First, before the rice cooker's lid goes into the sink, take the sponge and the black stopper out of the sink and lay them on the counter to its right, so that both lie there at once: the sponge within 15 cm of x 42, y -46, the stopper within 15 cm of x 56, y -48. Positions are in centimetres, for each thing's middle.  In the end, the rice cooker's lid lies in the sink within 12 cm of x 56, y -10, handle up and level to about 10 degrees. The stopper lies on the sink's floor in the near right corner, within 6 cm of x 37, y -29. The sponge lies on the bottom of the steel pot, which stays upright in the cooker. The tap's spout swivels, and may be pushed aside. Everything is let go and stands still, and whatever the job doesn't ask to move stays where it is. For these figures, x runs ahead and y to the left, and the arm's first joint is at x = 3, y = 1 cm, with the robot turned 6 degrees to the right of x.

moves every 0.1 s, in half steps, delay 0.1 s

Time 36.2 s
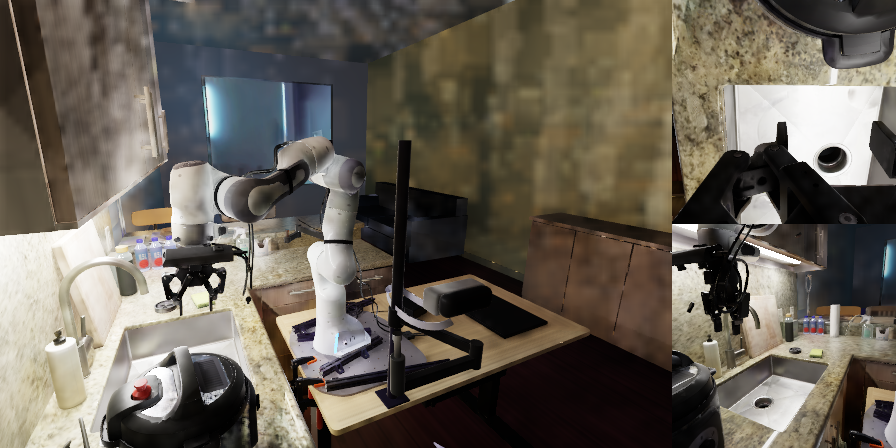C514 R413601431494600497410494458060e492525526

R534460313503504489500
R528466315502504487500
R517476335504502486500
R510484355504502484500
R498492399502502485500
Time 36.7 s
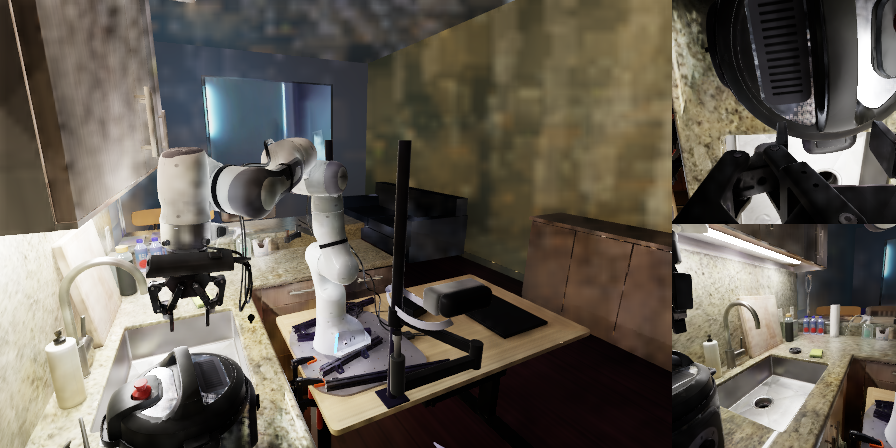C514 R422594403493600499409494459060e477529513

R492496436500502485500
R490496465501500487500
R493494481501500489500
R498492486502500491500
R501494487500500492500
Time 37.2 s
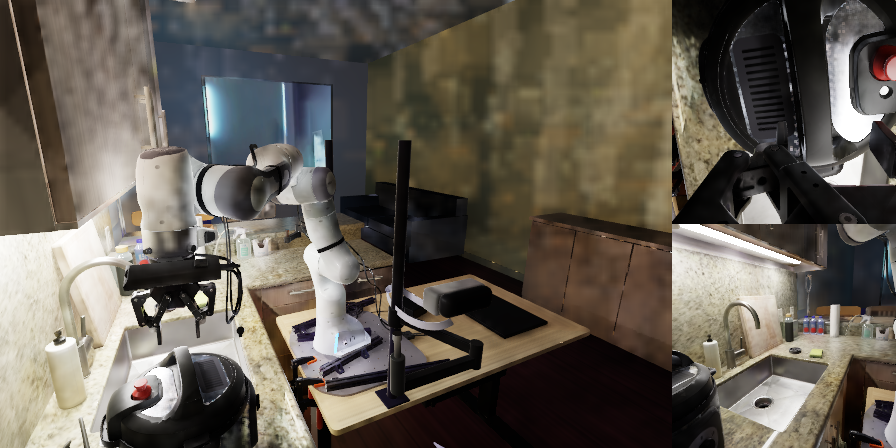C514 R421594394497600500408497460060e469534504

R498496486500500492500
R497496488
R496494493
R498494494
R502496499
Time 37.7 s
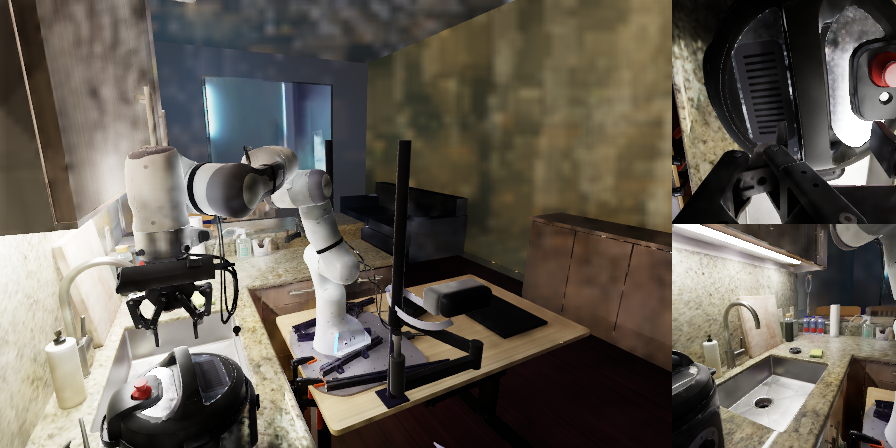C514 R421594392500600500408500460060e466536502

R502496501
R503498503
R504500505
R502500506
R502500506
R502500506
R502500506
R502500506
R509520504500488500500
R515542502500476500500
R515564500498474501500
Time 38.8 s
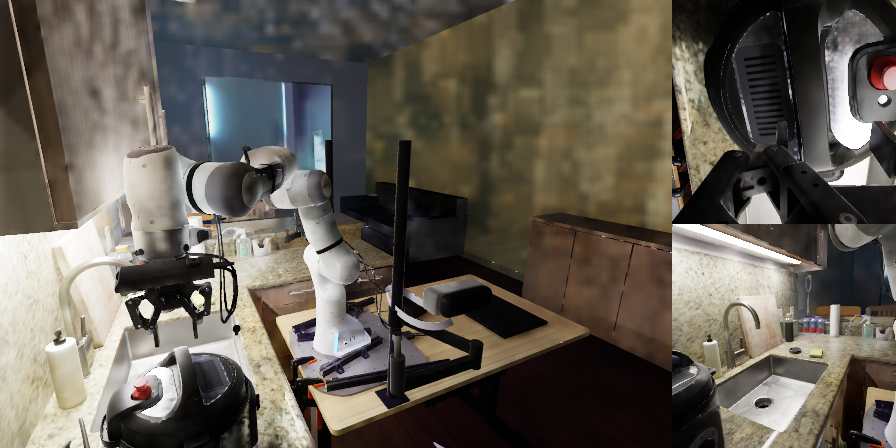C514 R422594392501600501409501459060e466536502

R510578497496480501500
R504572499496486501500
R501560502496490501500
R499536502496492501500
R499516502496494501500
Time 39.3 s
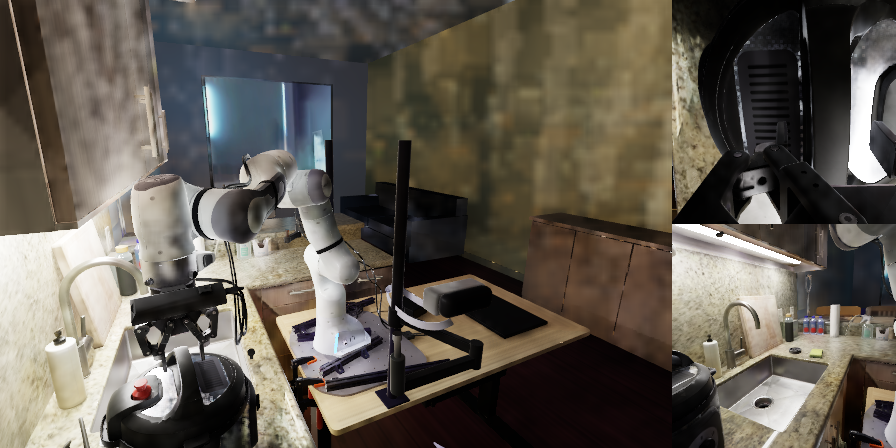C514 R424606391501600501413501452060e466536502

R498502501496494501500
R499496498496494501500
R499498498496494501460
R499500498496494501460
R499500498496496501460
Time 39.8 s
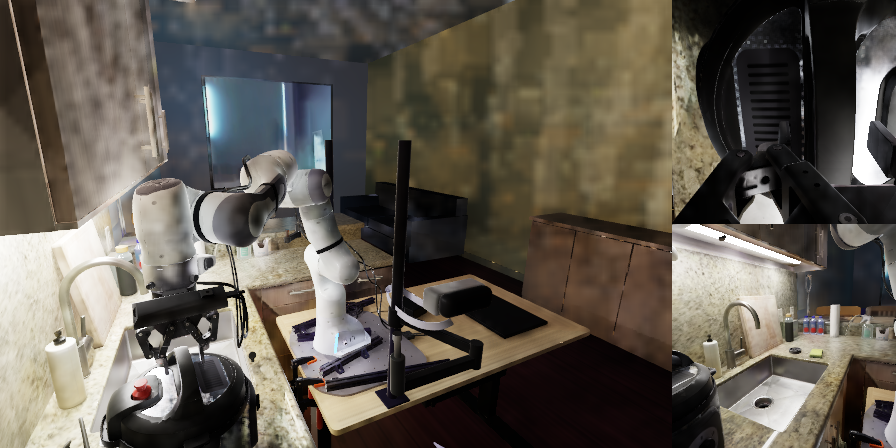C514 R423607392501600501413501451052e466536503

R500500500498498501460
R500500500498498501462
R500500500500500500471
R500500500500500500476
R499500498500500500476
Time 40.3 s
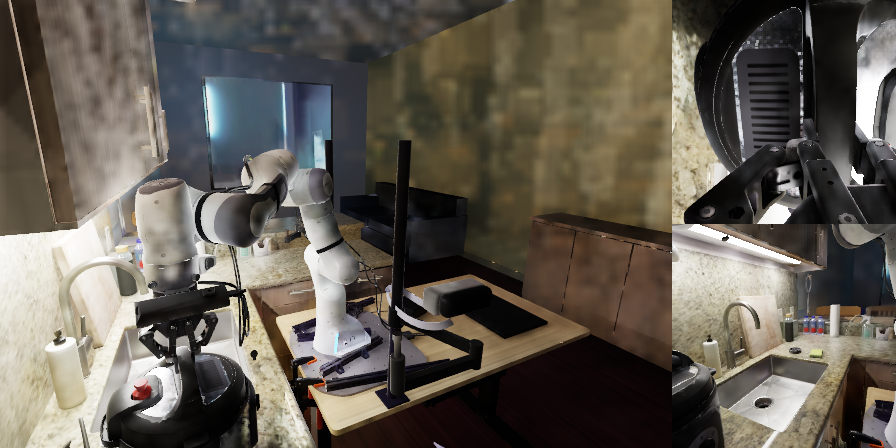C514 R423607392500600500414500449024e467535503

R499500498500500500476
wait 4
R499484498
R499468498
R499448498
R499426498
R499406498
R498394494
R500412494
R500434494
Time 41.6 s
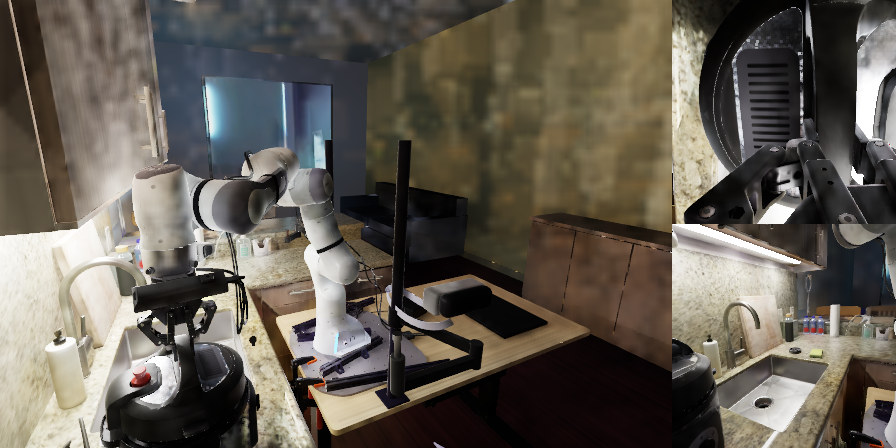C514 R423600392500600500414501449024e467535503

R500454494
R501466496
R500468494
R498470492
R496478493
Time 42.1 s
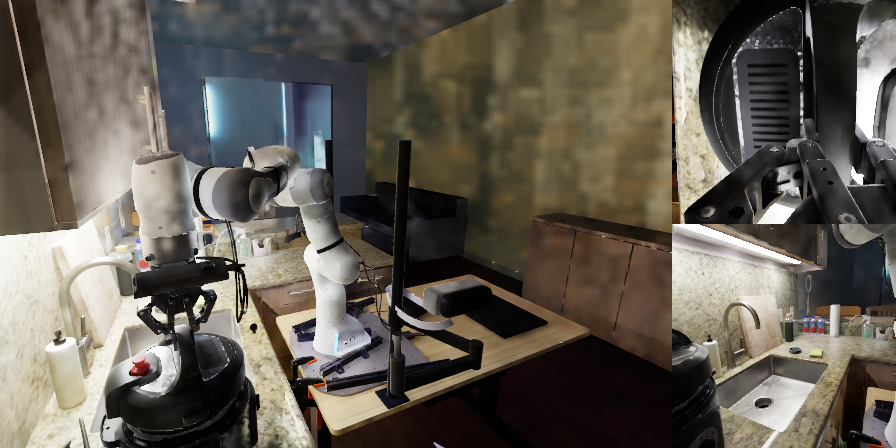C514 R424595392500600500414500449024e467535503

R496490493
R494500495
R497506497
R498506499
R500504500
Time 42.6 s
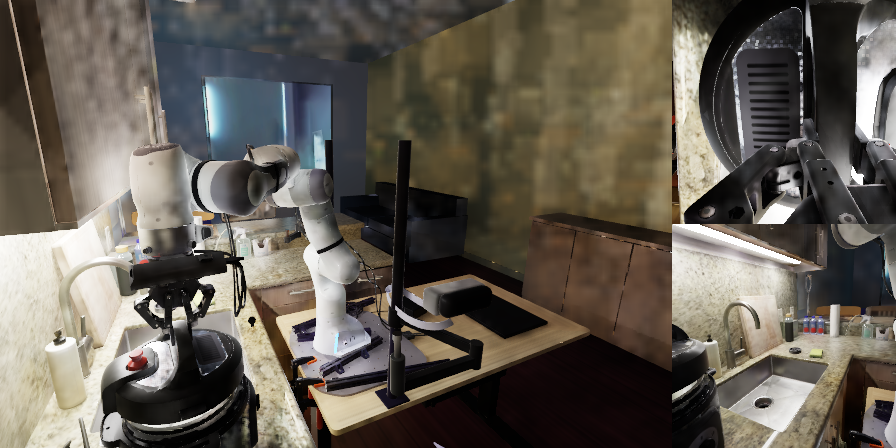C514 R423593392501600500414500449024e467535502

hold
hold
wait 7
R493492525499496502490
R488484545499492502490
R477476586499484502490
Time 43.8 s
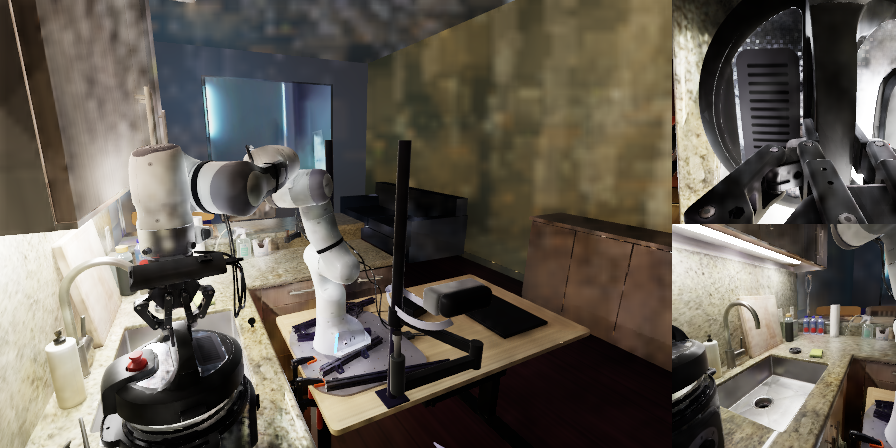C514 R423593392500600500414500449024e467535503

R466472620498478501490
R457474646496474499490
R450478660496472499490
R446492666494470500490
R443506662494470500490
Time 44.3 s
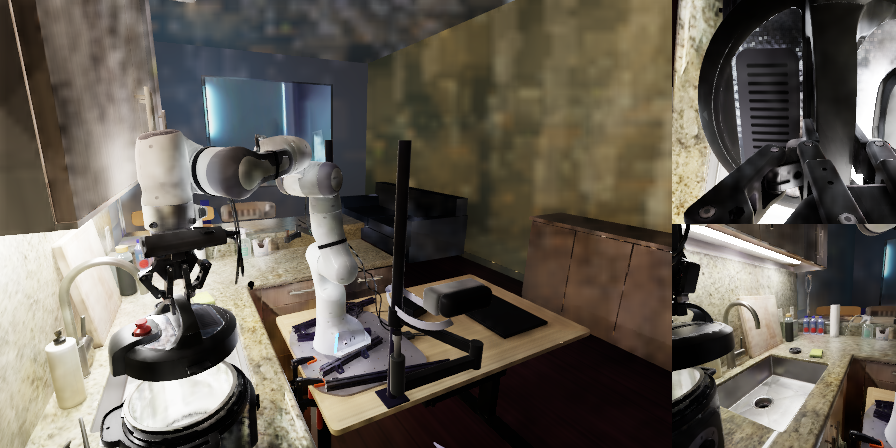C514 R415586412500600500421500439024e476529514

R444526658494468500490
R442542652494468500490
R444564643494466500490
R447580634494466500490
R453602620494464500490
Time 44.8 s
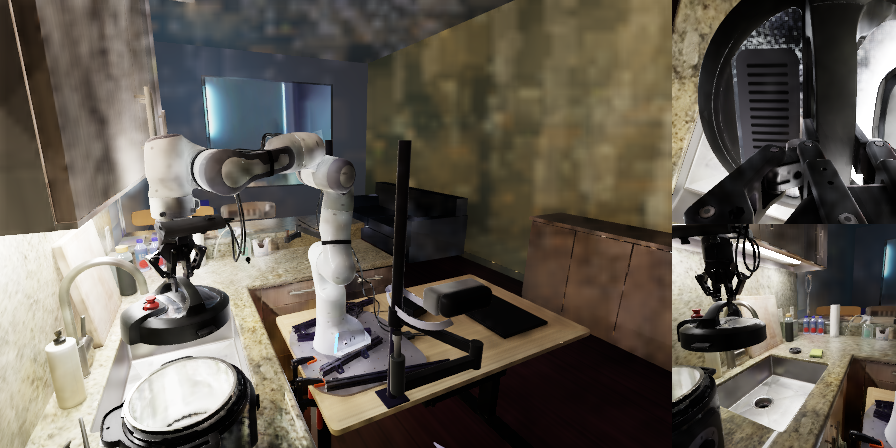C514 R402589440499600499433499425024e487525525

R461618609494464500490
R468632597494464500490
R474640589496464499490
R475644580496464499490
R476646576496466501490
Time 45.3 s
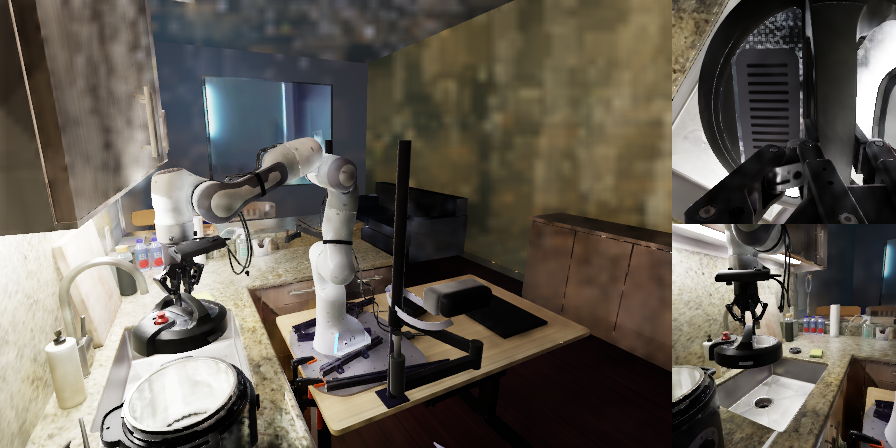C514 R392610460500600499450499413024e490525529

R471646573496466501490
R467650572498466501490
R463650573500464500490
R458652572500464500490
R457652575502464499490
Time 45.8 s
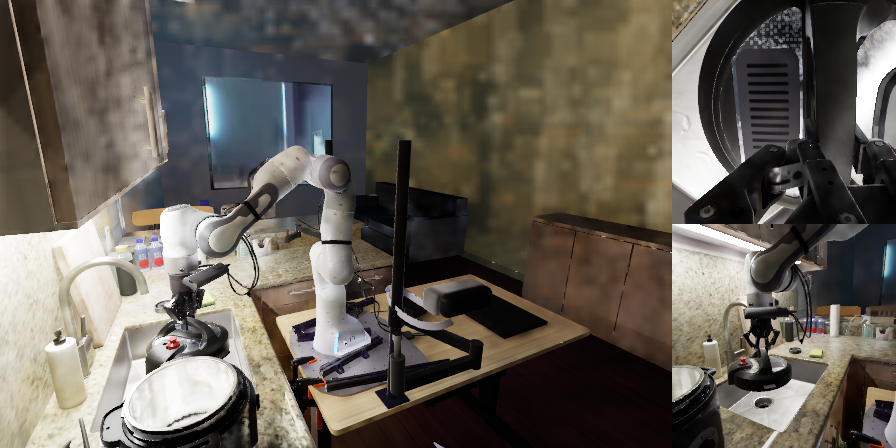C514 R387636473500600498468498405024e484525528

R455652575502464499490
R457652575504464499490
R457652575504462501490
R462650569504464501490
R466648564502466499490
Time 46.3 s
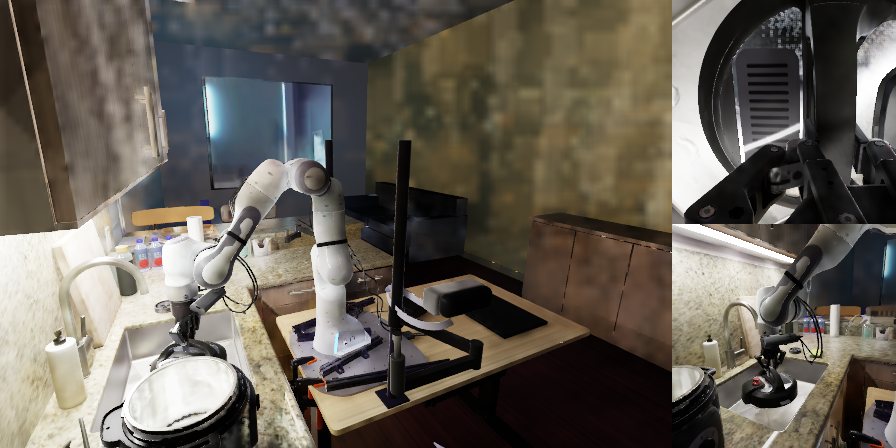C514 R379662486500600499487499401024e468529525

R478632548502474499490
R485618535502480499490
R493592519502486499490
R496572509500490500490
R497552505500492500490
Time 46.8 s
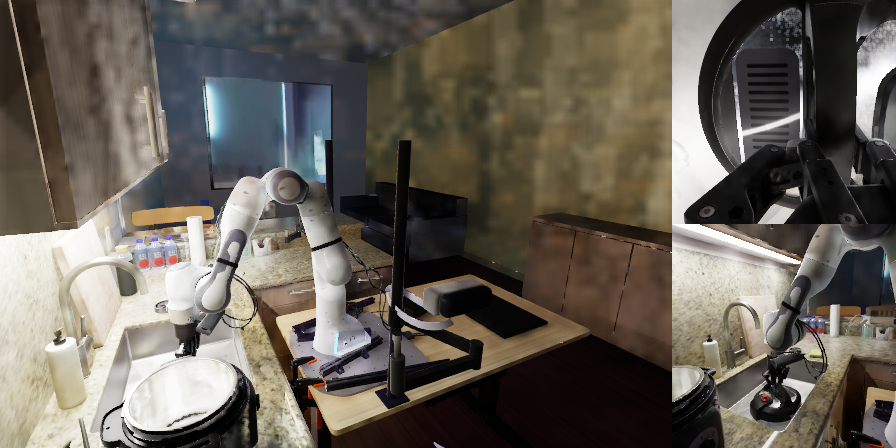C514 R375684493500600500498500400024e452536522

R497540505500492500490
R498528507500494500490
R500518508500494500490
R500512508
R503508510
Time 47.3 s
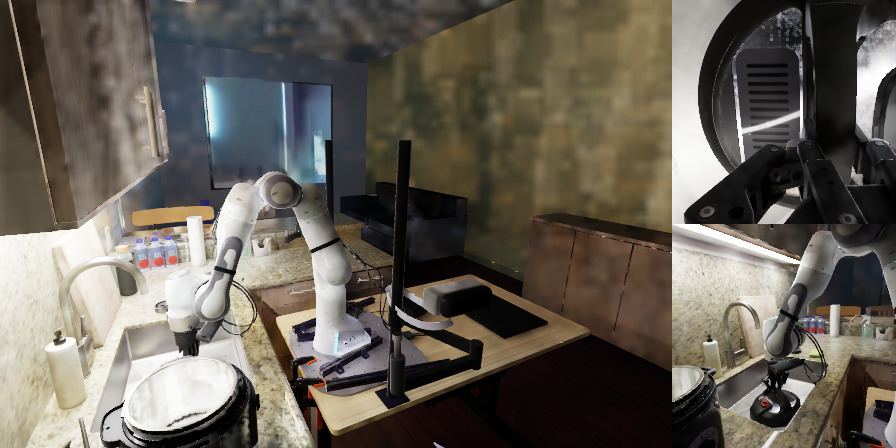C514 R375689493500600500499500400024e448538521

R505508509
R505508509
R507508508
R506508507
R506504505
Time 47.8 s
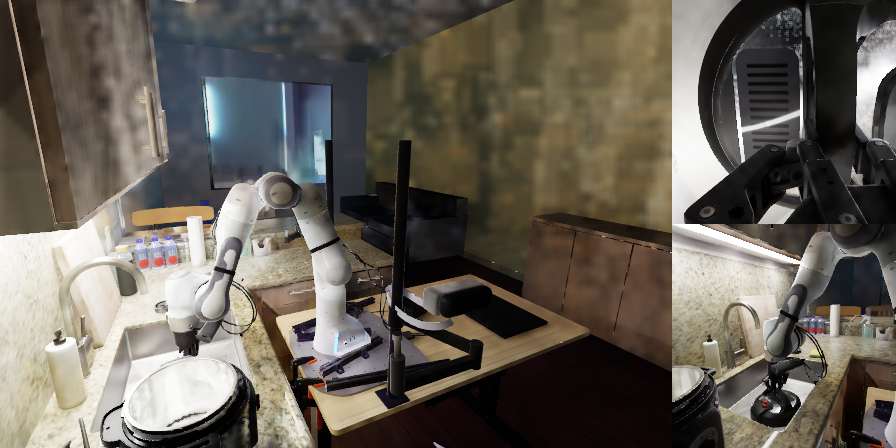C514 R374690494500600500501500400024e447539521

R506502500
R506498498
R505498496
R503496497
R503496497
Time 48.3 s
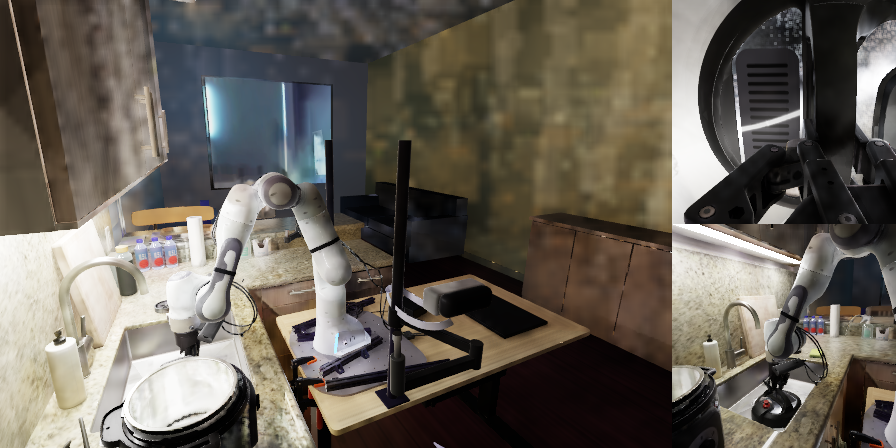C514 R375691494500600500502500400024e447539521

R502496499
R502496499
R502496499
R502496499
R502496499
R502496501
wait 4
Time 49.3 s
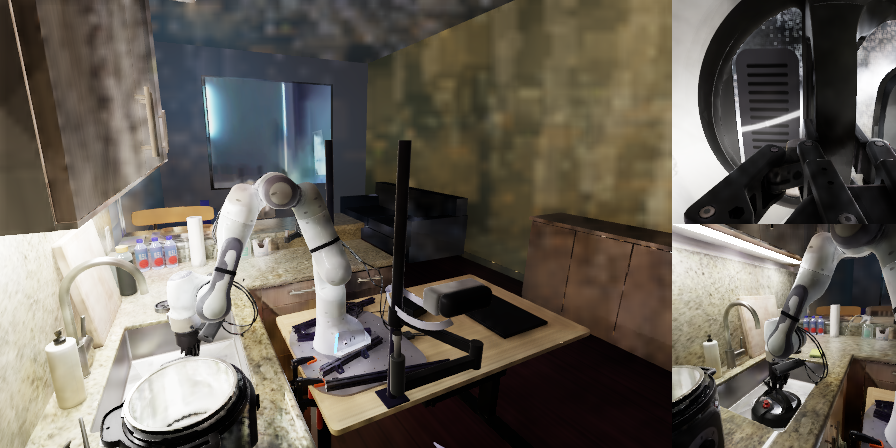C514 R375690494500600500502500400024e447539521

hold
hold
R500502500500500500531
R500502500500500500531
R499502498500500500531
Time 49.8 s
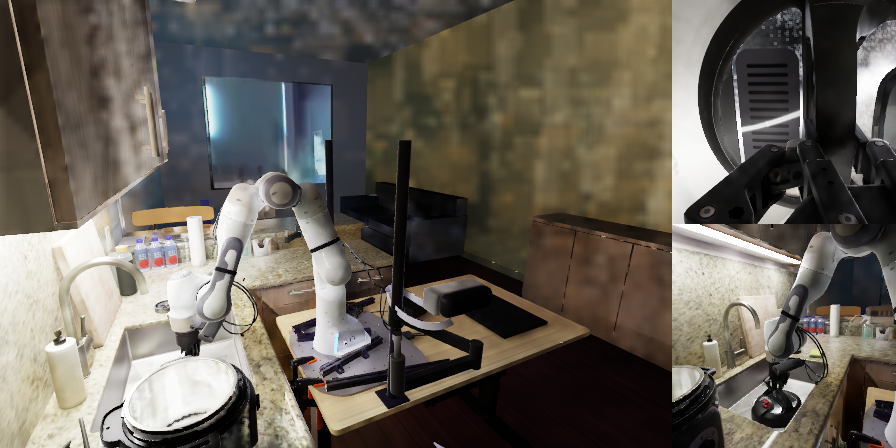C514 R375690494500600500502500400028e447539521

R502506501501500498523
R509516502501500496514
R511520503501500496505
R509518502
R504516499
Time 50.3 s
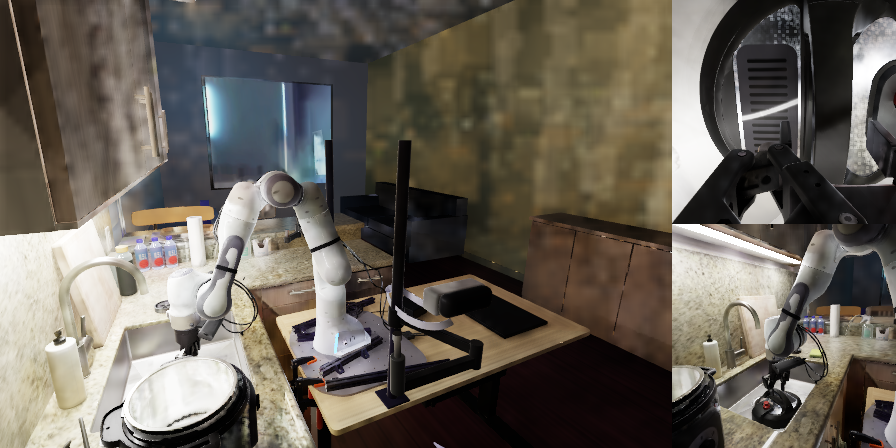C514 R375689494499600499502499400056e448538522

R498512499
R495508497
R493502496
R491500496
R491498496
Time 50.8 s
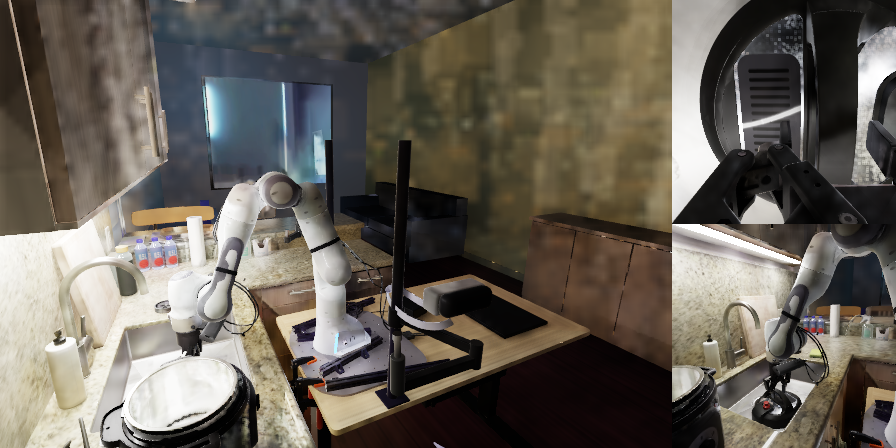C514 R376690494501600500502500400056e447539521

R495498497
hold
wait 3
R501476502
R501452502
R501424502
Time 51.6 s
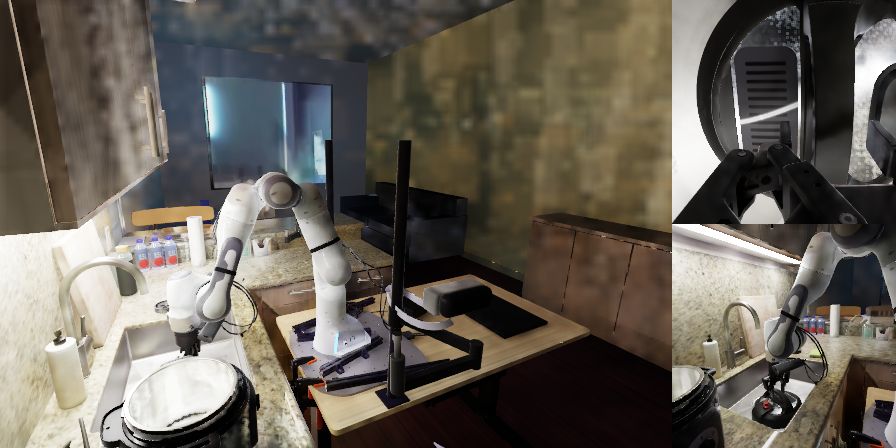C514 R375690494500600499502499400056e448538522

R504400505
R496400522500504500500
R490408538500508500500
R467424572500514500480
R445436599498520501480
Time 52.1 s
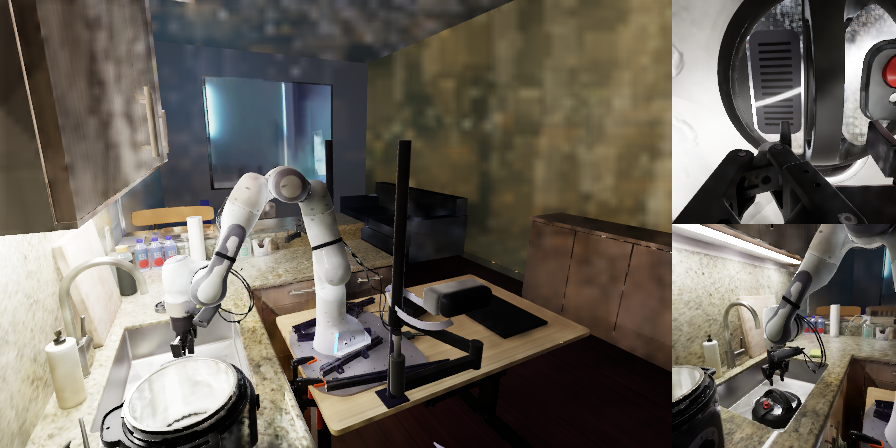C514 R371676496499600500499500400054e455534525

R418444621498524499484
R401450633498526499493
R388454632499526498500
R378462625499526498500
R372470620499526496500
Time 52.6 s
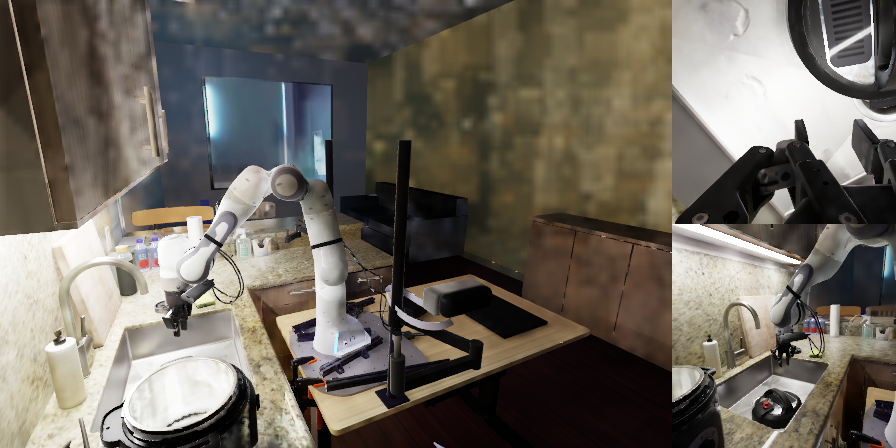C514 R356666520498600501481500402036e454534530

R367476617497526497500
R364478619497526497500
R360480622497526497500
R364480619497524497500
R365480616497524497500
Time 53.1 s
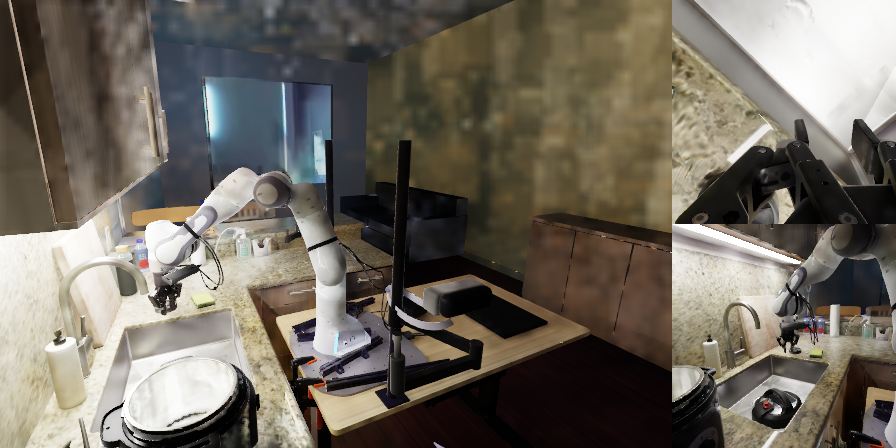C514 R333659544499600501462500407036e442541536

R380484597497520497500
R394488579497516497500
R425494544499510498500
R451498516
R472500498
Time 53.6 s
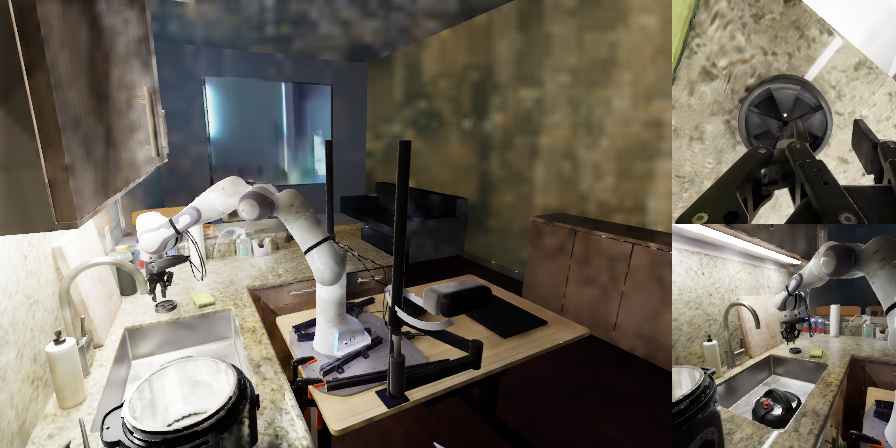C514 R316656562500600500452500412036e430552541

R485496492
R491494490
R495492491
R496494493
R498498494
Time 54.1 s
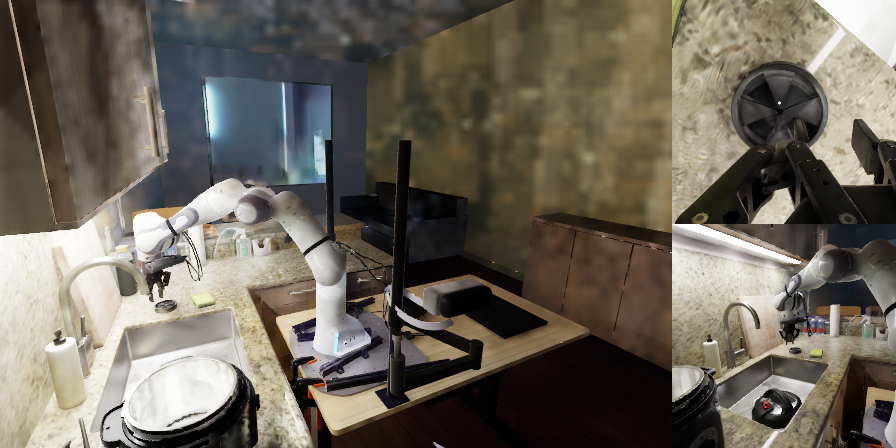C514 R314656562500600499452499413036e427555541

hold
hold
hold
hold
hold
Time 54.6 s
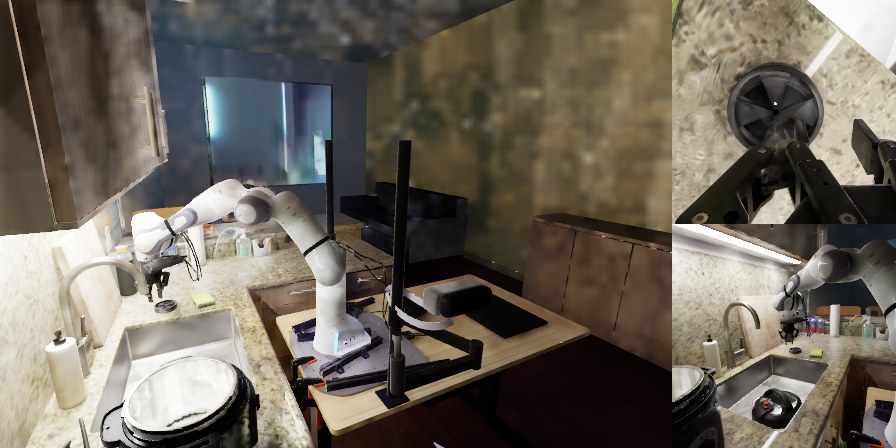C514 R314656561500600500451500413036e427556540

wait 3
R498522501
R498548499
R498568499
R496580499
R496574499
R498560499
